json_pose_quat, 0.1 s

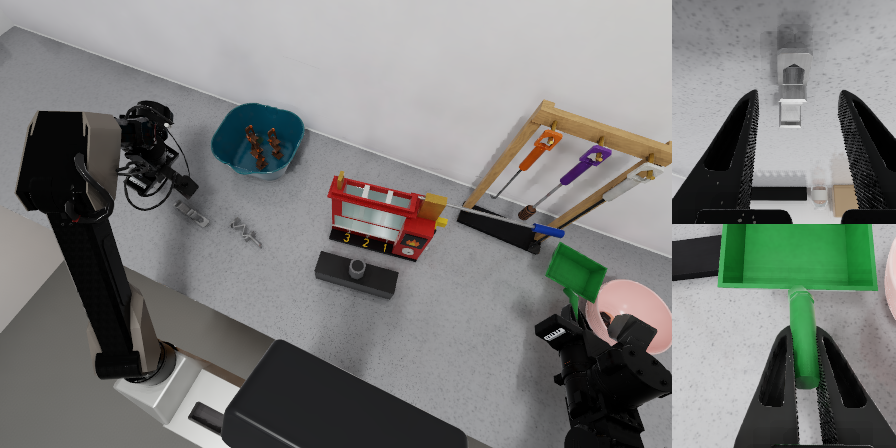R 399 -343 139, 90 -2 -44, -9 -99 -14, 13. L 333 594 64, 2 46 -89, -100 4 -1, 42. Camera 128 4 727, 38 18 -91, 42 -91 0
{"right": {"position": [0.399, -0.343, 0.139], "rotation": [0.037, -0.846, 0.076, -0.527], "gripper": 0.013}, "left": {"position": [0.333, 0.594, 0.064], "rotation": [0.172, -0.675, 0.699, 0.162], "gripper": 0.042}}

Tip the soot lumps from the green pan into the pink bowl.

{"right": {"position": [0.397, -0.318, 0.120], "rotation": [0.031, -0.853, 0.069, -0.517], "gripper": 0.000}, "left": {"position": [0.333, 0.593, 0.064]}}
